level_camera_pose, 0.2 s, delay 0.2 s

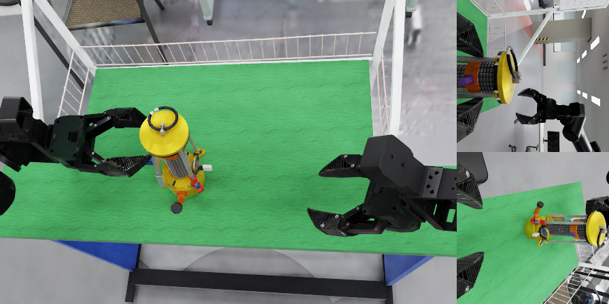R 26 681 216, -71 64 29, 38 0 92, 60. L -237 653 312, 100 7 -3, -3 1 -100, 57. Camera 874, -15 91 39, 99 16 0
R507670304429564529538500592060 L441663328600507497497501400057

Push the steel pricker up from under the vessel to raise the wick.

L440665328600509497497500400016
